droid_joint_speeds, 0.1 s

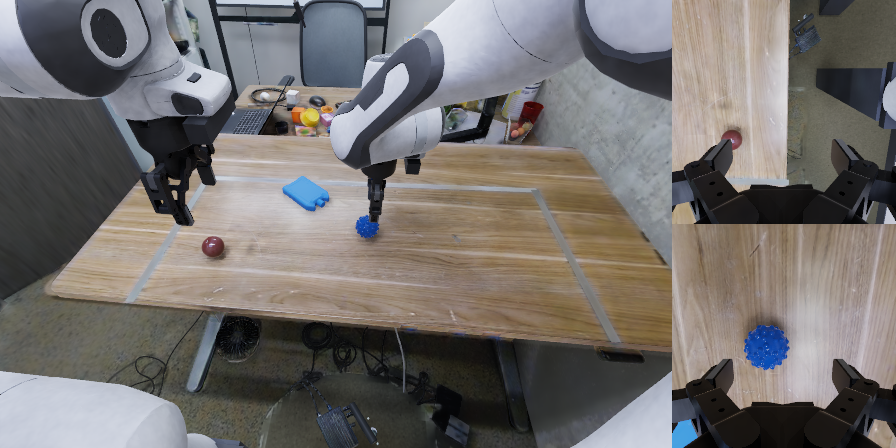R joints 10 20 12 -121 -5 140 70, 536 -35 125, -1 1 -100, -100 -1 1, 85. L joints -1 -41 0 -154 1 113 44, 328 247 316, 0 1 -100, -100 1 0, 85. Camera -14 -3 641, 68 7 -73, 9 -100 -2

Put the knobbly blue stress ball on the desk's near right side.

[0.01, 0.08, 0.00, 0.05, -0.02, 0.03, 0.02, 0.00, 0.00, 0.00, 0.00, 0.00, 0.00, 0.00, 0.00, 0.00]
